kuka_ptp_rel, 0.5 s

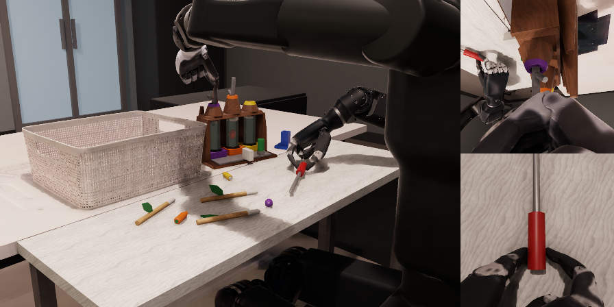R joints -25 -32 18 -7 -24 8 51, 381 -113 15, -29 50 -82, 88 47 -2, 17, tips 6 97 169, 8 139 178, -12 101 122, -23 102 122, -37 101 124. L joints -95 16 -91 54 -38 4 -21, 616 -40 202, -28 -66 -70, 92 -38 0, 8, tips 29 115 161, 30 150 165, 30 111 106, 50 114 101, 65 118 97. Camera -250 746 357, 69 -67 -28, -70 -72 0

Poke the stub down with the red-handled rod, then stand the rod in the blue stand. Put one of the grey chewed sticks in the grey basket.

R: PTP_REL {A1 -3.08, A2 -1.68, A3 -1.50, A4 -5.94, A5 1.87, A6 6.84, A7 5.31}
R: GRIP(0.0)
L: PTP_REL {A1 -6.21, A2 0.25, A3 1.16, A4 1.96, A5 -1.98, A6 2.11, A7 -6.09}
L: GRIP(0.0)
